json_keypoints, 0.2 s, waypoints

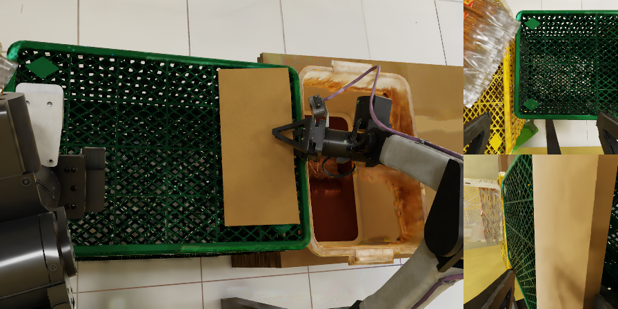R 387 -152 46, 26 87 -42, -2 -43 -90, 49. L 276 269 322, 47 0 -88, -2 -100 0, 90. Camera 160 211 862, 22 -29 -93, -7 -96 29
{"right": {"points": [356.0, -256.5, 96.1, 387.4, -137.2, 76.9, 386.3, -166.6, 15.0]}, "left": {"points": [219.4, 270.1, 427.3, 275.4, 214.7, 321.5, 277.3, 324.3, 321.9]}}

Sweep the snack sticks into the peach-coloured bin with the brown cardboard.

{"right": {"points": [354.7, -264.0, 90.9, 385.7, -142.0, 77.8, 384.5, -175.7, 5.3]}, "left": {"points": [219.4, 270.0, 427.4, 275.4, 214.7, 321.6, 277.3, 324.2, 322.0]}}
